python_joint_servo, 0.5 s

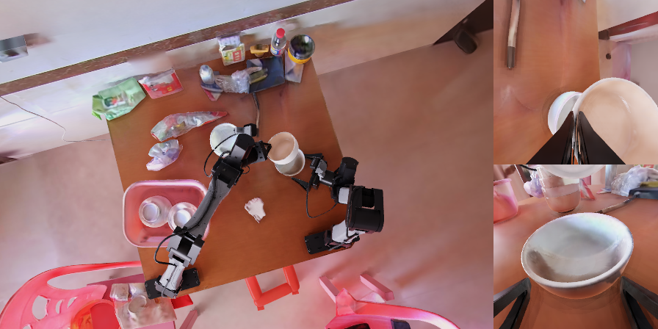R joints -24 108 18 37 -68 -42, 288 -268 25, 59 75 -31, 75 -65 -15, 97. L joints -45 133 113 -27 23 -53, 388 -161 130, 18 -72 -67, -9 -69 72, 7. Camera 255 -58 1461, 7 -1 -100, -27 -96 -1
right.servo_j([-0.425, 1.880, 0.318, 0.639, -1.181, -0.727])
right.gripper.move(0.097)
left.servo_j([-0.778, 2.314, 1.973, -0.476, 0.394, -0.921])
left.gripper.move(0.007)

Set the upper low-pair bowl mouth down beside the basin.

right.servo_j([-0.491, 1.476, 0.397, 0.125, -1.290, -0.913])
right.gripper.move(0.098)
left.servo_j([-0.721, 2.150, 1.784, -0.308, 0.578, -1.188])
left.gripper.move(0.000)
